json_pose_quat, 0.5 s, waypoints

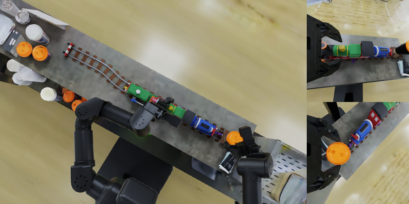R 531 -325 123, 17 20 -97, 74 -67 -1, 89. L 489 63 122, 26 -25 -93, -96 -6 -26, 70. Camera 389 102 1438, 6 4 -100, 52 -85 0
{"right": {"position": [0.531, -0.325, 0.123], "rotation": [0.055, -0.906, -0.404, -0.118], "gripper": 0.089}, "left": {"position": [0.489, 0.063, 0.122], "rotation": [0.001, -0.703, 0.687, -0.185], "gripper": 0.070}}

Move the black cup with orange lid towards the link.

{"right": {"position": [0.527, -0.329, 0.115], "rotation": [0.057, -0.906, -0.402, -0.118], "gripper": 0.049}, "left": {"position": [0.488, 0.063, 0.121], "rotation": [0.002, -0.700, 0.689, -0.188]}}
